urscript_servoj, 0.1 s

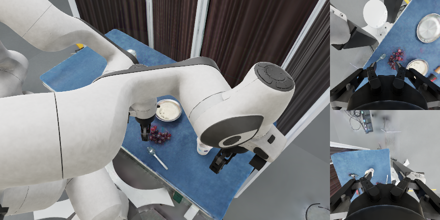R joints -11 -33 -22 -141 -12 107 19, 306 -476 347, -2 1 -100, -100 -2 2, 85. L joints -44 5 -13 -136 2 141 124, 280 -168 154, 0 0 -100, 72 69 0, 59. Camera 3 -529 942, 42 40 -82, 70 -72 1
servoj([-0.1926, -0.5805, -0.3765, -2.4544, -0.2181, 1.8750, 0.3268]) # right
rq_move(0) # right
servoj([-0.7627, 0.0849, -0.2207, -2.3761, 0.0356, 2.4580, 2.1567]) # left
rq_move(77) # left

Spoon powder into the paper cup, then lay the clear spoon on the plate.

servoj([-0.7839, 0.2454, -0.2520, -2.2543, 0.1061, 2.4897, 2.3237]) # left
rq_move(93) # left
